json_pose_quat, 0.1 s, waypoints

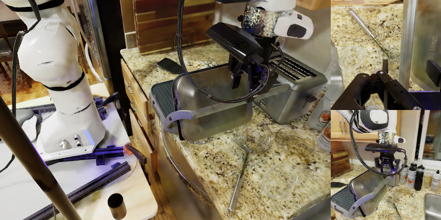R 408 -250 317, -1 0 -100, 5 100 0, 57. Camera 38 -569 664, 31 67 -68, 91 -42 0
{"arm": {"position": [0.408, -0.250, 0.317], "rotation": [0.003, -0.023, -1.000, -0.001], "gripper": 0.057}}

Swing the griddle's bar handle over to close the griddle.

{"arm": {"position": [0.408, -0.250, 0.301], "rotation": [0.003, -0.022, -1.000, -0.001]}}
